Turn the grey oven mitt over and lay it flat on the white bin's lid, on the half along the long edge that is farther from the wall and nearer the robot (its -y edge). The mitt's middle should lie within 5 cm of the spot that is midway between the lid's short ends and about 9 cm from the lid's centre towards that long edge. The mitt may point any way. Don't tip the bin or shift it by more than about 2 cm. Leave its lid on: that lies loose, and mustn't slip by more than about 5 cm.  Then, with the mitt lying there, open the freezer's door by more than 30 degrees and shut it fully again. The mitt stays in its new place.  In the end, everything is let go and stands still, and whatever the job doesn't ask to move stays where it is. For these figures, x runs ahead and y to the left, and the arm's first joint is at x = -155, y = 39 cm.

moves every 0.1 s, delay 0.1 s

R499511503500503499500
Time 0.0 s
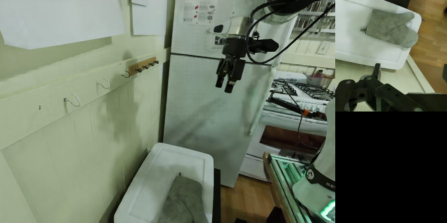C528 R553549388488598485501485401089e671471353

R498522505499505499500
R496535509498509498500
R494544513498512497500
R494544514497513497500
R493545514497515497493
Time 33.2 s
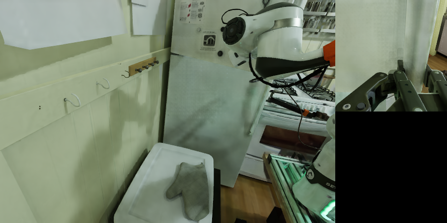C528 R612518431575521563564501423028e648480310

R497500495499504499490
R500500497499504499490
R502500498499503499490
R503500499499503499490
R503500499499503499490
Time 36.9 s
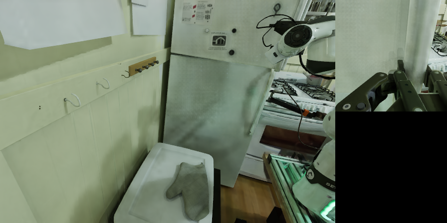C528 R655518475550521584586498449028e657480312

R525499539501491501490
R521499533501492501490
R521499535501492501490
R521500537501492501490
R518500532501493501490
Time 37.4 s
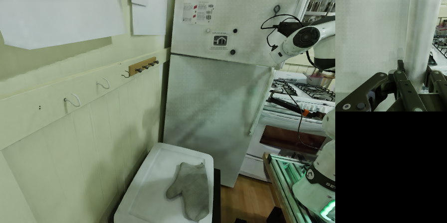C528 R662518487543521588590498457028e658475323

R518500533501493501490e510491533
R517500533501493502490e511492534
R516500532501493502490
R515500531501493502490
R513500527501494502490
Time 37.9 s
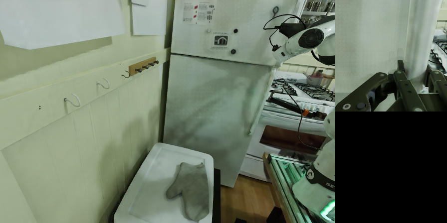C528 R668518499536521591593498464028e659471334

R511500523500494502490
R509500519500495502490
R508500516500496502490
R506500513500496502490
R505500511500496502490
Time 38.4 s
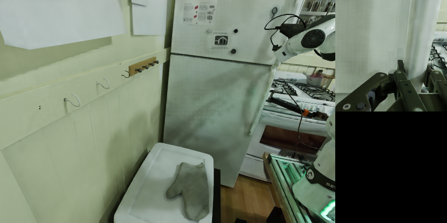C528 R671518507531521593595497468028e660470343

R505500509501497502490
R504500507501497502490
R503500505500497502490
R503500504500497502490
R502500503500497502490
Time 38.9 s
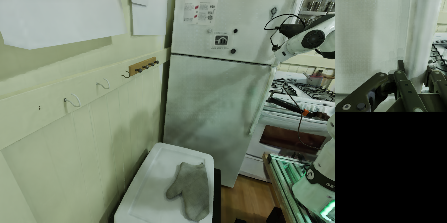C528 R672518510530520593595497470028e660469347

R502500503500498502490
R502500503500498502490
R502500503500498502490
R502500503500498502490
R502500503500498502490
R502500503500498502534
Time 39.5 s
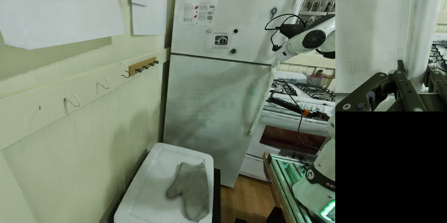C528 R672518510529521593596497471028e660469347

R502500503500498502534
R502500503500498502534
R497505501499498503525
R492510499498497504516
R487512499498496503507
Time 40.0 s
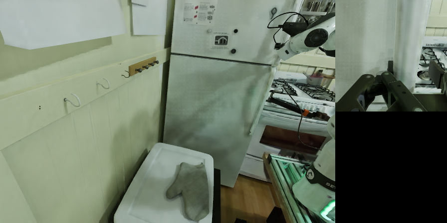C528 R676515511531519593595497469059e660469348

R486511499498497502500
R490508499
R494506498
R498503498
R500501497
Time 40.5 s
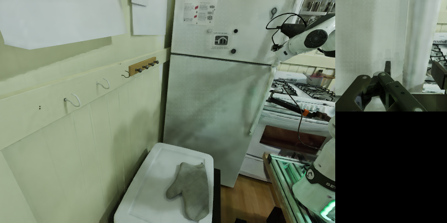C528 R673518512527521594596499472062e661469348

R501500497
R501500497
R498498486500500501506
R494495475500501501506
R491491462500501500514
R490488454501501499510
R492487452501501498507
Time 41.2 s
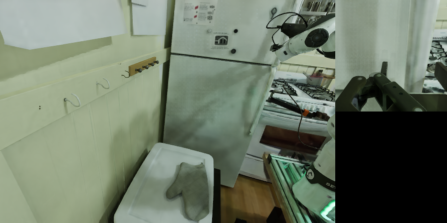C528 R670518507527522594596501472075e661470344

R497489462501501497500
R499491467501501497510
R500493472501502497511
R500494475500502497508
R500495478500502497500
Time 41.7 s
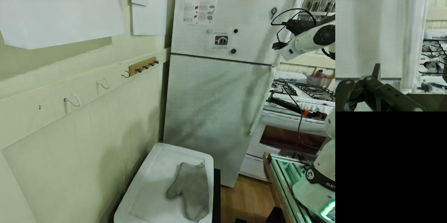C528 R667515496526522594596502473089e662472331

R501495481500502497500e502508477
R502495483500502497500e503508479
R503496484500502497500
R503496485500502497500
R503496485500502496500
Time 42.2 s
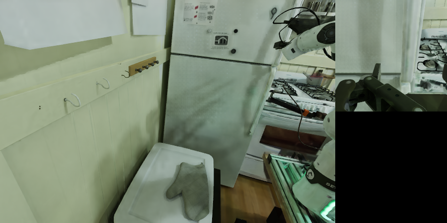C528 R665514491526522594596502473089e662474325

R503496488501502496500
R504496491501502497500
R505497493500502497500
R506497495500502497500
R506498496500502497500
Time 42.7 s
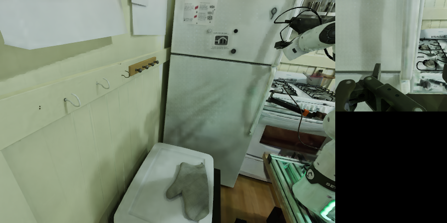C528 R665514489526522594596502473089e662475322

R506498497500502497500
R505498497500502497500
R503499497
R501499498
hold
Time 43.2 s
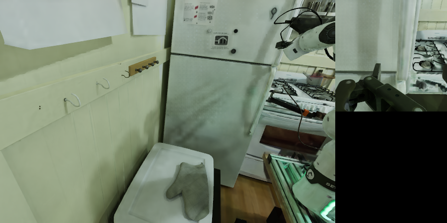C528 R666513488528521594596499472089e662476321

hold
hold
hold
hold
hold
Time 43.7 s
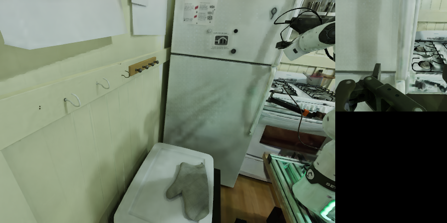C528 R666513487528521594596499471089e662476321

hold
hold
hold
hold
hold
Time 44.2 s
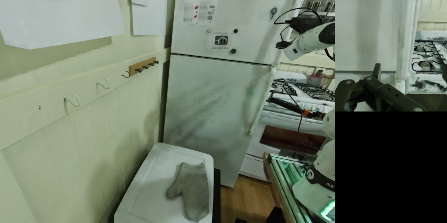C528 R666513487528521594596499471089e662476321

hold
hold
hold
hold
hold
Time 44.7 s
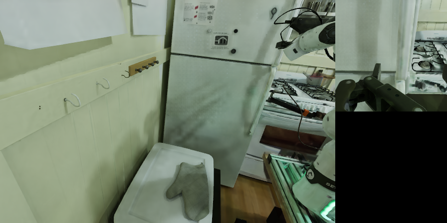C528 R666513487528521594596499471089e662476321

done
